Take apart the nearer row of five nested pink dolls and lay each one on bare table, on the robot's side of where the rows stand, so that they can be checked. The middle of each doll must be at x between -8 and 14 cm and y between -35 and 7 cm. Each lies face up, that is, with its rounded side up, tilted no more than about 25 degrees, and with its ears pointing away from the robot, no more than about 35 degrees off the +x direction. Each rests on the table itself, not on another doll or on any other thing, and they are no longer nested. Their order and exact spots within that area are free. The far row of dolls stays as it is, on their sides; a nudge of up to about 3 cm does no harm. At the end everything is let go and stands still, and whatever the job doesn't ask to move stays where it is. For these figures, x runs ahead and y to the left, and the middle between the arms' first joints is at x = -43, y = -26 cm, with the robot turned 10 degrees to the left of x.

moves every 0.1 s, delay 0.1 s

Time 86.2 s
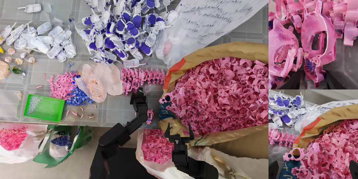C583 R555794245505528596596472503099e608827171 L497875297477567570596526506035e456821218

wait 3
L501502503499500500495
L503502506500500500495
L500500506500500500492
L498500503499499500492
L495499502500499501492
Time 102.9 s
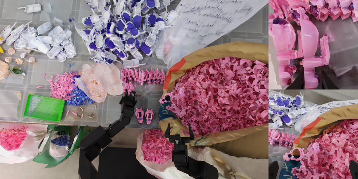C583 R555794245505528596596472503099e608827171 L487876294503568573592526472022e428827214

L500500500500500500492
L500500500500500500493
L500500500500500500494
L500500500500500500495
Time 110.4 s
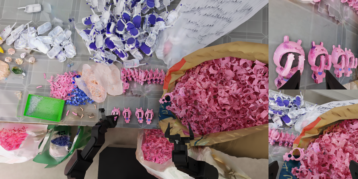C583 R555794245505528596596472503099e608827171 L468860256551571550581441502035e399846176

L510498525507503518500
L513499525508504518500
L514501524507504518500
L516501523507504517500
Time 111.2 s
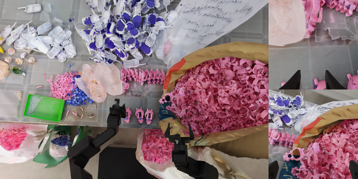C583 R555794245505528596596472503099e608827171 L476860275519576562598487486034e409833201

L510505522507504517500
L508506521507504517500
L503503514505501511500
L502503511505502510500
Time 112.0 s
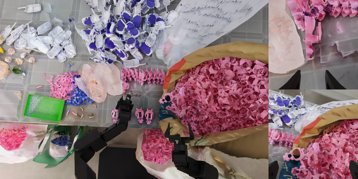C583 R555794245505528596596472503099e608827171 L481865286498570572595524480034e419827211

L499502508
L499501508
L499503507
L499503507
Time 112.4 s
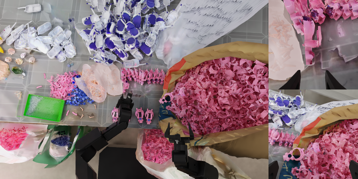C583 R555794245505528596596472503099e608827171 L481866289497568573594527479034e421827212

L500501504
L500499502
L501497502
L501497502
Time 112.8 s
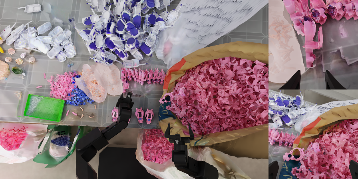C583 R555794245505528596596472503099e608827171 L480868290497568573594527479034e422827212

L501497501
L501497501
L501497502
L501497501
L501497501
L501497502
L501497501
L501497501
L501497502
L501504507
L500510512
L498513512
L497510510
L498507509
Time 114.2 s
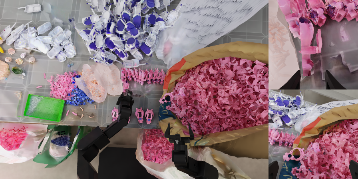C583 R555794245505528596596472503099e608827171 L481871294497568573594527479034e424828212

L499504509
L499502508
L499502508
L499502508
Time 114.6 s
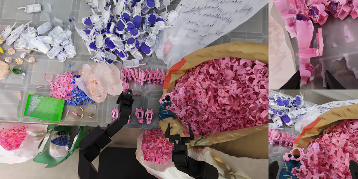C583 R555794245505528596596472503099e608827171 L480875296497569573594527479034e426828212

L499501508
L499499507
L498499505
L498499503
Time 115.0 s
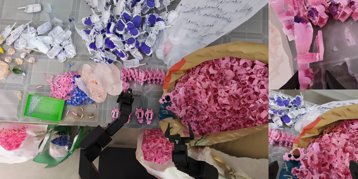C583 R555794245505528596596472503099e608827171 L481876298497568573594526479034e428828213

L497499503
L497499503
L497499502
L497499502
L497499503
L497498503
L497499502
L498499502
L498499502
L497498503
L497498503
L498499503501499500495
L497499503501499500495
L498498502500500500492
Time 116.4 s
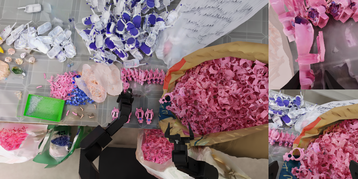C583 R555794245505528596596472503099e608827171 L481876298497568573594527479031e428828213

L499497502500500500492
L498497502501500500492
L498497502501500500492
L498496502500499500492
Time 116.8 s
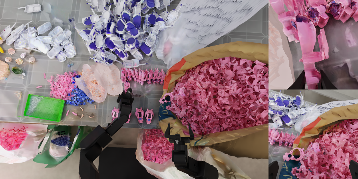C583 R555794245505528596596472503099e608827171 L481876298497568573594526479018e428828213

L498496503501499500493
L499496502501500500495
L499497502500500500495
L503490492501500500506
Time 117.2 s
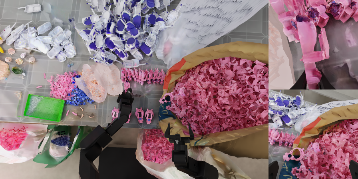C583 R555794245505528596596472503099e608827171 L481876298497568573594526479016e428828213

L506484482
L506475480499501492500
L496473482496499485500
L480473483495495482500
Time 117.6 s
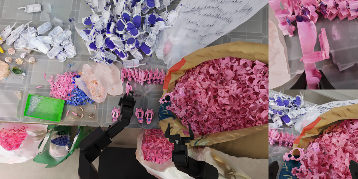C583 R555794245505528596596472503099e608827171 L484872291501572570596518479016e425829211

L478473482495495482500
L481477478495497482500
L482479477496497482500
L478481477496496482500
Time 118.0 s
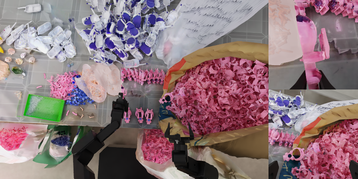C583 R555794245505528596596472503099e608827171 L477865283516577562599490486016e413832204

L477482476495496482500
L475483476495495483500
L475484476495495483500
L476486476495495483500
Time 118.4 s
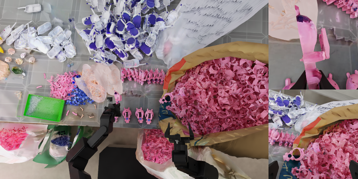C583 R555794245505528596596472503099e608827171 L470862273533577554593463495016e404838193

L475487477496495483500
L476488477496495483500
L474490478495495484500
L476491479495496484500
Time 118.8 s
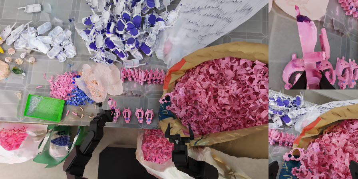C583 R555794245505528596596472503099e608827171 L462860263550572549579440507016e397843179

L476492482496495486500
L483494488498497492500
L487495490499498493500
L488495490498498491500
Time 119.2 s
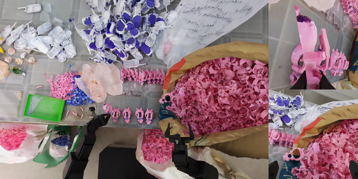C583 R555794245505528596596472503099e608827171 L456860256561565546566426517016e395847168

L486498489497497492500
L491498492499498494500
L494498496500498495500
L496500496498499495500
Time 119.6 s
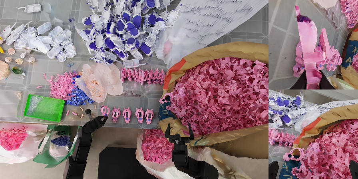C583 R555794245505528596596472503099e608827171 L452861253566560545556420522016e395849162

L497502496498499494500
L497503497498498494500
L496507496497498494500
L498505497497499494500
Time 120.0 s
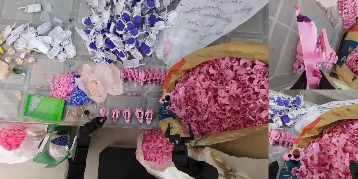C583 R555794245505528596596472503099e608827171 L450861251570555545549417525016e395850158

L498503499498499497500
hold
hold
hold
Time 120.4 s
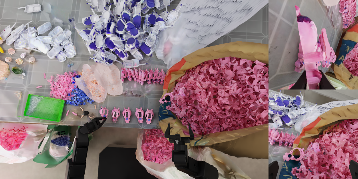C583 R555794245505528596596472503099e608827171 L450862251572553545546415527016e396851157

L501508499507504502500
L503517498513509503500
L499524495504505503500
L495521498498500503500
L498508500500500502536
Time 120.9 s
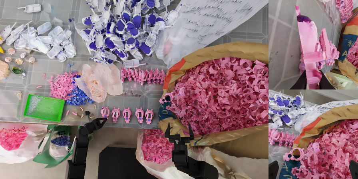C583 R555794245505528596596472503099e608827171 L450866250575549545548413514016e396851154

L500504500500501502536
L500504499500501502523
L500503499500501502505
L500503499
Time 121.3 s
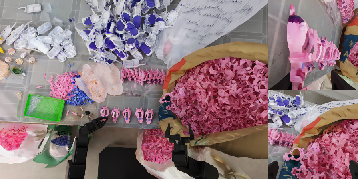C583 R555794245505528596596472503099e608827171 L450867250575549545548413514050e396851154

L500503499
L500503500
L493506495
L485508492
L479504488
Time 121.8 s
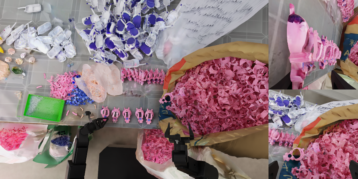C583 R555794245505528596596472503099e608827171 L451868249575549544549413512051e395851153

L472496489
L474481493504499507500
L482471494509500512500
L488465494512502514500
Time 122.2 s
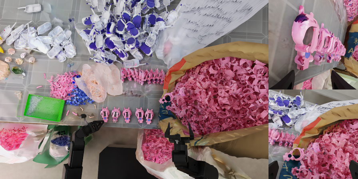C583 R555794245505528596596472503099e608827171 L443868245572553545553416514051e391849148

L488465494511502514500
L487467494511502514500
L489466494511502514500
L493477496507501509500
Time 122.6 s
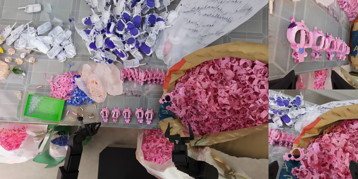C583 R555794245505528596596472503099e608827171 L438858243563559550567426503051e385844146

L499486498505502503500
L499494499
L498496499
L498495500
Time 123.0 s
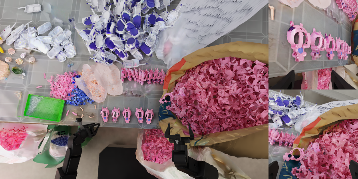C583 R555794245505528596596472503099e608827171 L437854242561560552570429499051e382842146

L498495500
L498495500
L498495500
L498495500
L498495500
L499495499
L499496500
hold
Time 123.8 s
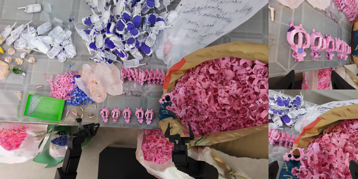C583 R555794245505528596596472503099e608827171 L437853242561560553571429499051e382842146

hold
hold
hold
hold
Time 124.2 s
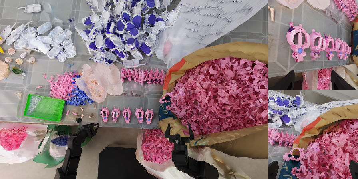C583 R555794245505528596596472503099e608827171 L437853242560560553571429499051e382842146

hold
hold
hold
hold
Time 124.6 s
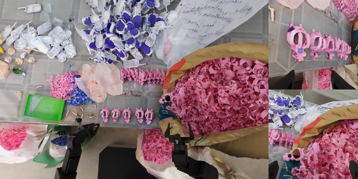C583 R555794245505528596596472503099e608827171 L437853242560560553571430498051e382842146

hold
hold
hold
hold
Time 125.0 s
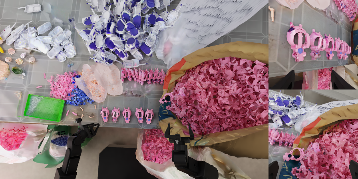C583 R555794245505528596596472503099e608827171 L437853242560560553571430498051e382842146

done
